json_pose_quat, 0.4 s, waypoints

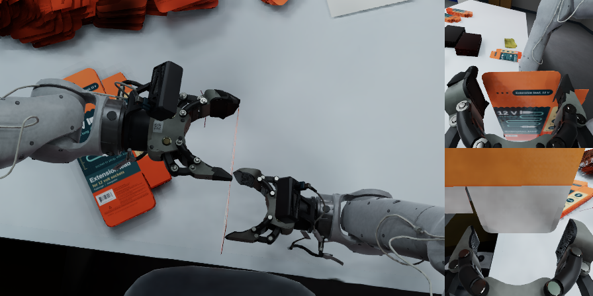R 304 -1 134, 0 100 0, 98 0 -21, 108. L 365 4 399, 2 -100 -1, -98 -2 22, 94. Camera 193 -2 1316, 17 2 -98, 13 -99 0
{"right": {"position": [0.304, -0.001, 0.134], "rotation": [0.552, -0.549, -0.444, -0.443], "gripper": 0.108}, "left": {"position": [0.365, 0.004, 0.399], "rotation": [0.544, 0.559, -0.438, 0.446], "gripper": 0.094}}

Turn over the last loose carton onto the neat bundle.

{"right": {"position": [0.299, -0.048, 0.132], "rotation": [0.508, -0.638, -0.411, -0.407], "gripper": 0.113}, "left": {"position": [0.369, 0.015, 0.389], "rotation": [0.531, 0.591, -0.418, 0.440], "gripper": 0.080}}
